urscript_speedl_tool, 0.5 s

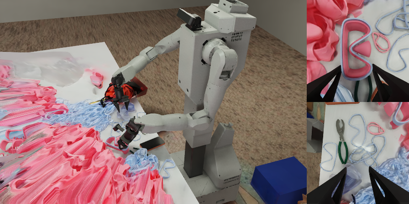R -210 1210 1672, 18 93 -31, -88 0 -48, 57. L -183 1270 1391, -37 91 21, 47 -1 88, 77. Camera 1325, 0 56 83, 100 0 0

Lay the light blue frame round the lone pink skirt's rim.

speedl(in_tool([0.071, 0.072, 0.031, 0.09, 0.01, -0.23]), a=5) # right
rq_move(103) # right
speedl(in_tool([0.008, 0.000, -0.017, 0.00, 0.00, 0.00]), a=5) # left
rq_move(0) # left
